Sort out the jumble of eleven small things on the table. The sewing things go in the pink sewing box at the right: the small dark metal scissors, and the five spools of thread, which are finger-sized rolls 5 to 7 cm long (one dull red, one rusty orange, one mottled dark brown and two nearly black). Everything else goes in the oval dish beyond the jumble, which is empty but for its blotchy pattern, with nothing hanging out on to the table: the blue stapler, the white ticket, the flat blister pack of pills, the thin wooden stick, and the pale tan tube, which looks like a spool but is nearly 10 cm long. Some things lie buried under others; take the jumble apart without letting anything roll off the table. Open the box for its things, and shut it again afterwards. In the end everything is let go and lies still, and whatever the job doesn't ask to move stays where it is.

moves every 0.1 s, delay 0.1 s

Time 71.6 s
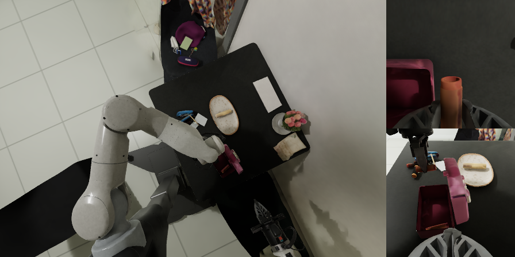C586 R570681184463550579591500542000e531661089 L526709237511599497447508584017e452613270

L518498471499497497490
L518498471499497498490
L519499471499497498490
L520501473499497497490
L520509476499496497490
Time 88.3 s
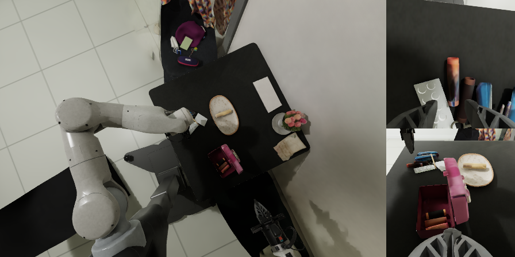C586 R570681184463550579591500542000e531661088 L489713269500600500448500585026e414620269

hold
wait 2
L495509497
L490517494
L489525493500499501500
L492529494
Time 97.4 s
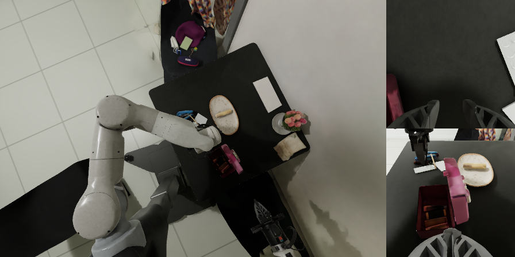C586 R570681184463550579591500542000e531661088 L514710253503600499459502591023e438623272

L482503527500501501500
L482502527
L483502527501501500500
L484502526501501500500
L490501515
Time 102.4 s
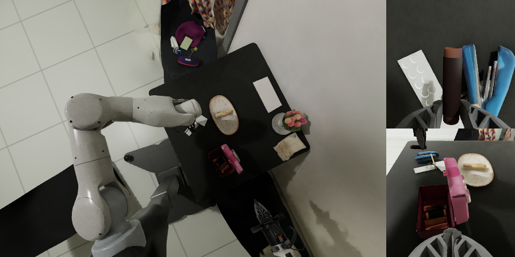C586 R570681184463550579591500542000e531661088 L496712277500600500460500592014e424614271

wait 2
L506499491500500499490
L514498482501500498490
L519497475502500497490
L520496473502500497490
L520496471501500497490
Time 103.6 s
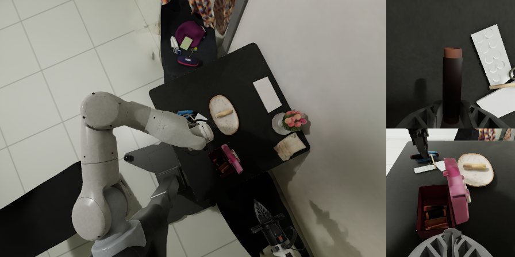C586 R570681184463550579591500542000e531661088 L515708255510599506456499590014e439610272

L519498472502500497490
L519498471501500498490
L519498472501500498490
L520497473502499497490e524505496
L520499473502499497490e524507495
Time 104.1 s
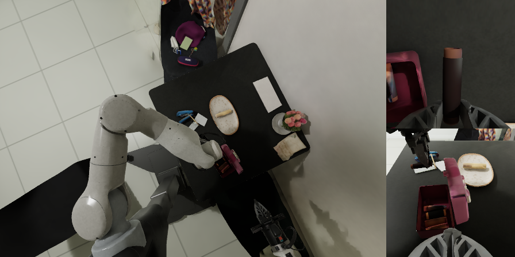C586 R570681184463550579591500542000e531661088 L526706242515598511454497589014e453609270

L520501472501500497490
L520509478502499497490
L521517484502498497490
L516524494502499497490
L511525501502499497490
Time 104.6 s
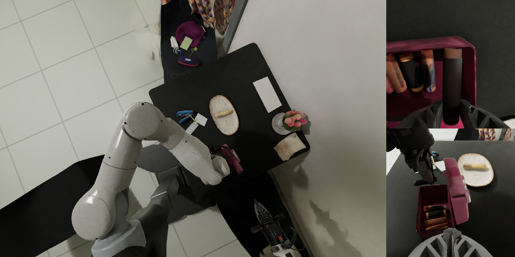C586 R570681184463550579591500542000e531661088 L536710231521597514453498588014e465612266

L505521502
L503518501
L502516502e503513499
L500515502e501512499
L500512501
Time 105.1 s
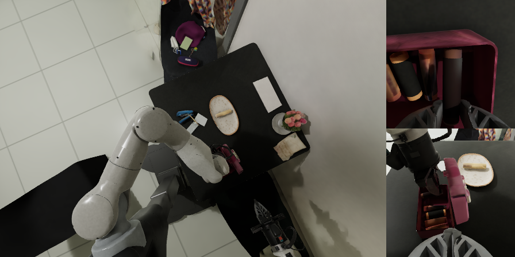C586 R570681184463550579591500542000e531661088 L539720232523596515452497588014e469618264

L500509501
L500507501
L500507501
L501508501
L500508501
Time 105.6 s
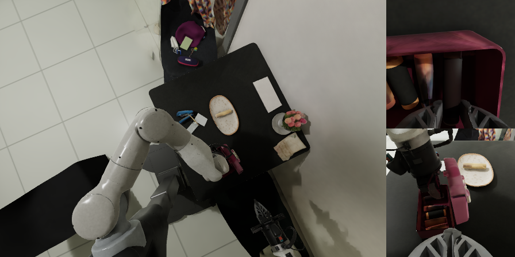C586 R570681184463550579591500542000e531661088 L540724233523596515452498588014e470620264

L500507501
L500505500500500500514
L500503500500500500508
L499502500500500500505
hold
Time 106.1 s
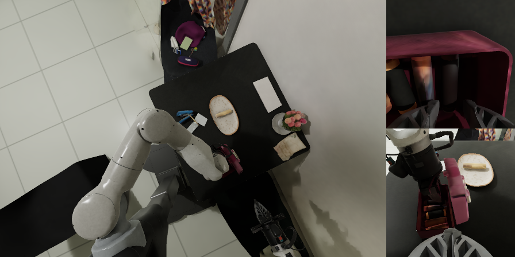C586 R570681184463550579591500542000e531661088 L540725233523596515452498588022e470621264

L499502500
L499502500
hold
hold
hold
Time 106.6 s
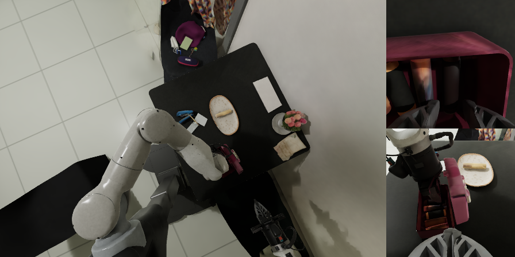C586 R570681184463550579591500542000e531661088 L540725233523596515452498588022e470620264

hold
L498491499
L497481498
L497470495500502501500
L495466494500504502500
L493469496500510504500
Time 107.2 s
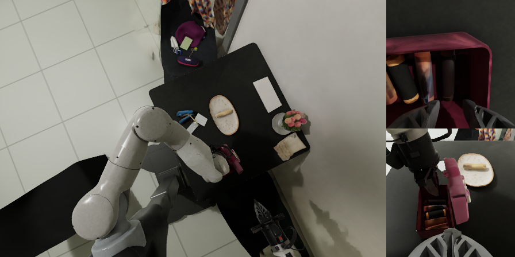C586 R570681184463550579591500542000e531661088 L538716232521597515454496589022e467617265

L491475499500516506500
L490481505500517506500
L489486508501516507500e487495505
L487492514501516507500e487498505
L488496518500516506500
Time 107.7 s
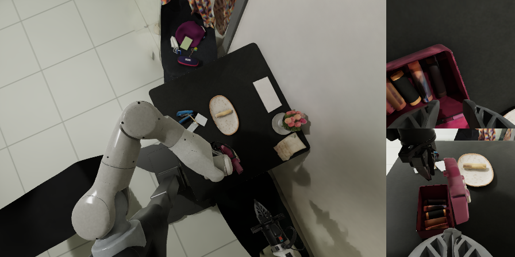C586 R570681184463550579591500542000e531661088 L532707235512599510485492598022e462611267

L487499524501516507500
L487501526501516507500
L486503528501516507500
L485504527501515507500
L485505526501515507500
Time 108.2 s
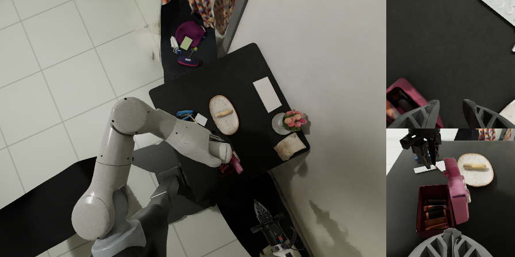C586 R570681184463550579591500542000e531661088 L524709247502600509517491598022e457609269

L487501530502516507500
L485502530502516508500e507478493
L486502529502516507500
L486502528501515507500
L487503527501515507500e515480487
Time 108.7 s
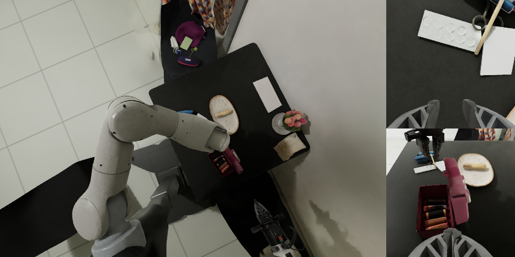C586 R570681184463550579591500542000e531661088 L516711262491599512548494588022e461598265

L493501518501509504500e515481487
L494499516502507503500
L493501515501509504500
L493501515501508503500
L496500512501506502500e508492492
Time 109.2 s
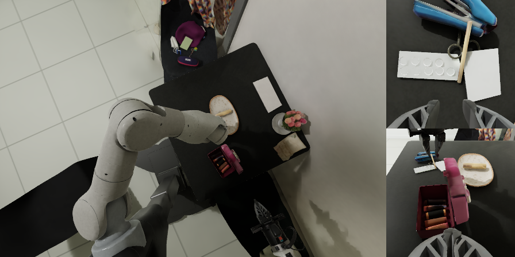C586 R570681184463550579591500542000e531661088 L511713270486598515563497578022e466592261

L497500509500505502500e509493492
L497499508500504502500
L497499508501504502500
L499499507501504501500
L499500506500503501500
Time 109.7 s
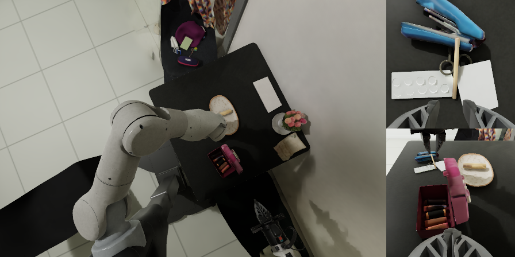C586 R570681184463550579591500542000e531661088 L509713274484597517569499572022e469590259

L498500506500503501500
L498500505500503501500
L499500502
hold
hold
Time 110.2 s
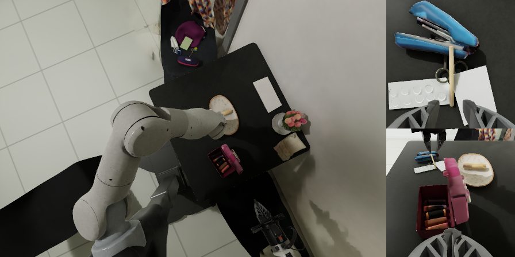C586 R570681184463550579591500542000e531661088 L509713276483597517572500570022e469591259

hold
L495506505500500500493
L490513510500499500493
L487520512
L489524510
L493523507
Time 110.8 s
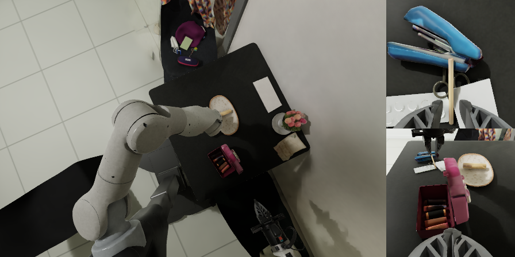C586 R570681184463550579591500542000e531661088 L505721280483597517571500570016e469595260

L497520504
L500514502
L499511501
L501505500500500499484
L501501499500500500484
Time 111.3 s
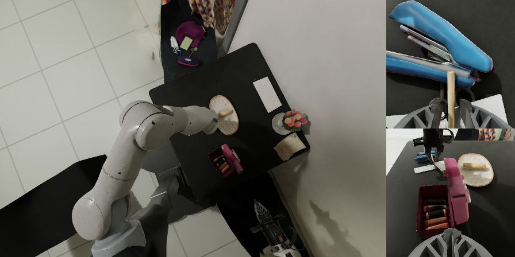C586 R570681184463550579591500542000e531661088 L503728282483597517571500570005e471600261

hold
hold
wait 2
L500494500
L500487500
L500475500
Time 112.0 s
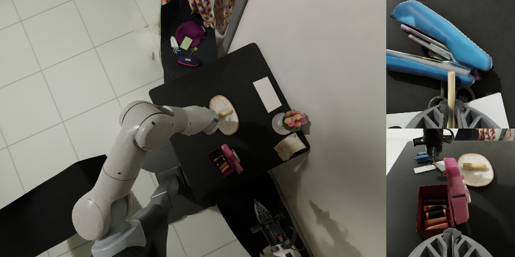C586 R570681184463550579591500542000e531661088 L504725281483597517571500570004e470598261

L499468500
L500469500
L500474500
L499486500
L499496500
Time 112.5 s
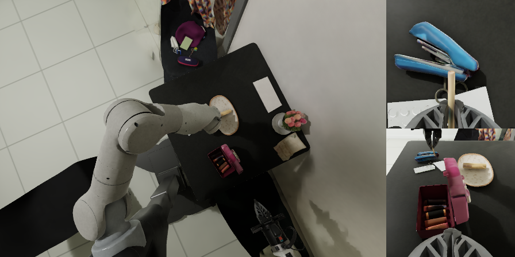C586 R570681184463550579591500542000e531661088 L504712281483597517571500570004e466590260

hold
hold
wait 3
L510500504500494498497
L520500508500488495497
L526501511500484494497
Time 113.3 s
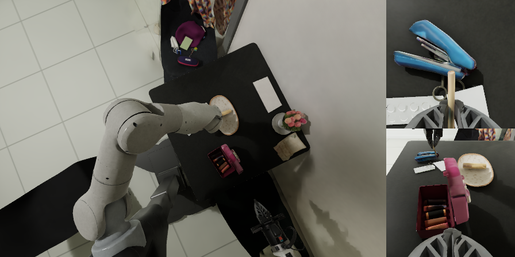C586 R570681184463550579591500542000e531661088 L507712282485598516565498576004e466591260

L528501512499483494497
L529501513500483494497
L529500513500483494497
L529501512499483494497
L530501514500483494497
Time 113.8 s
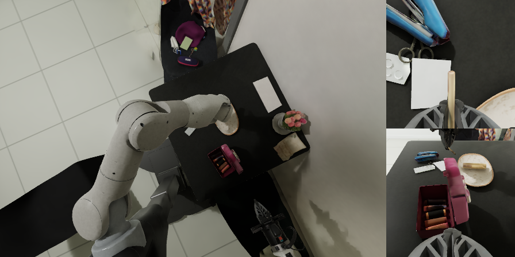C586 R570681184463550579591500542000e531661088 L522712288491599510537494593004e470599261

L529501514500483494497
L529500513500483493497
L528501513500483493497
L527503511499483494497e516515493
L522506510499483494497e514515493
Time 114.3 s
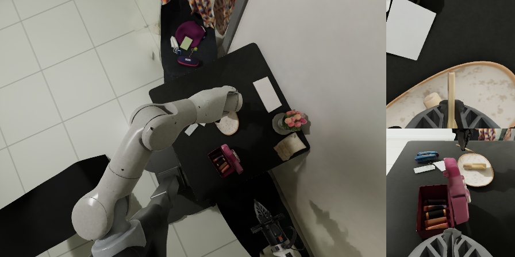C586 R570681184463550579591500542000e531661088 L536713293500600506505494600004e475608260

L518507512501483494497
L514514508500483494497
L512518505499485495497
L505514503499491497497
L503511501500496498497
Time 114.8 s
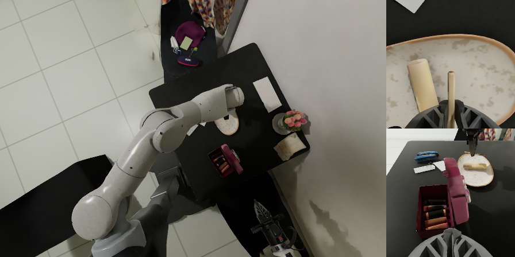C586 R570681184463550579591500542000e531661088 L543719297507600507479495598004e479615258

L502512500e508506494
L500514500e509507493
L500510502501499500497
L500508501
L502506500
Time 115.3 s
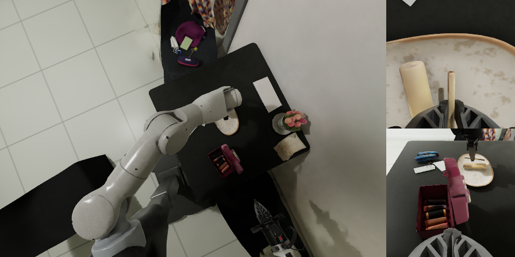C586 R570681184463550579591500542000e531661088 L543724297508599507476495597004e481619257

L502506500
L501506500
L501507499
L502506499
L502503499500500500514
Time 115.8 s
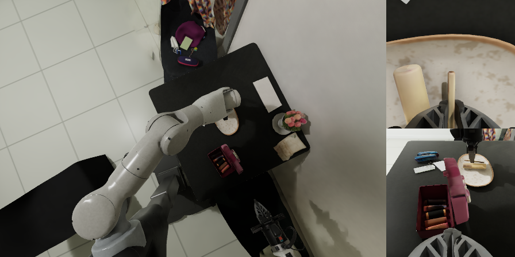C586 R570681184463550579591500542000e531661088 L543727297507599507476495597004e482621256

L502501500500500500510e505500496
L501501499499500500506
hold
L501499502
hold
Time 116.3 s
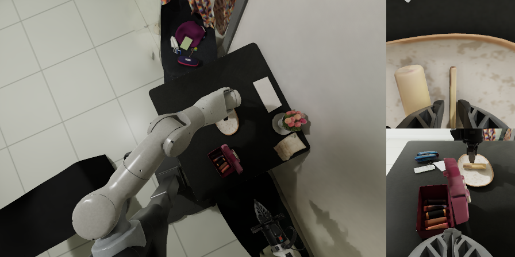C586 R570681184463550579591500542000e531661088 L543728297507599507476495597013e483621255

hold
hold
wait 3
L501490499
L501480499
L495468499500498500540
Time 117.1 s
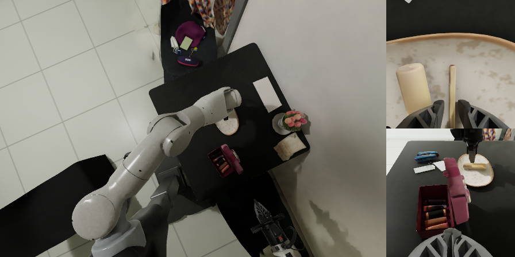C586 R570681184463550579591500542000e531661088 L544725297507599507476495597013e482619256

L487464498499497501540
L477474495498497501530
L470487493498497502511
L464497491497498502500e480476507
L466498491497498502500e481478505
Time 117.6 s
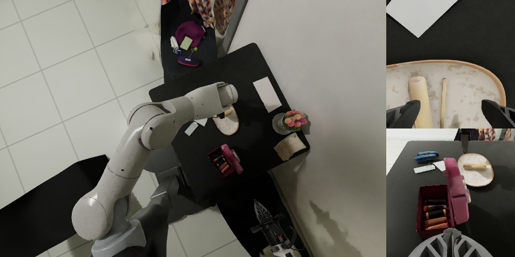C586 R570681184463550579591500542000e531661088 L532713296506600505470497595057e471603262

L463500493498498502500
L465500492498498501500
L465500491498498502500
L467499492498498502500
L480499495
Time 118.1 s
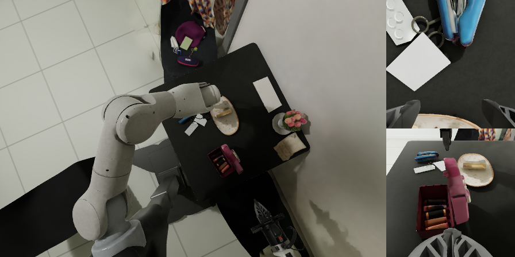C586 R570681184463550579591500542000e531661088 L513713293502600502466498594057e460596265

L484500496499499500500e494490499
L482499496e493489498
L481499496499499501500
L486499496
L488500497500499501500
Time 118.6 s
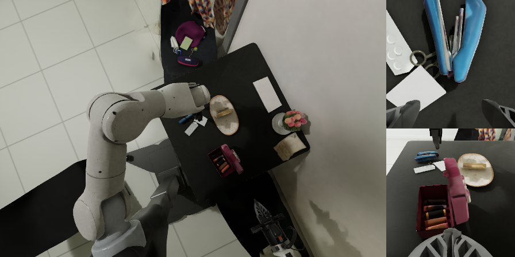C586 R570681184463550579591500542000e531661088 L505713292501600501464499593057e455592265

L490500498
L493499498
L494499498e501495497
L494500498499500500500e503494497
L494499498
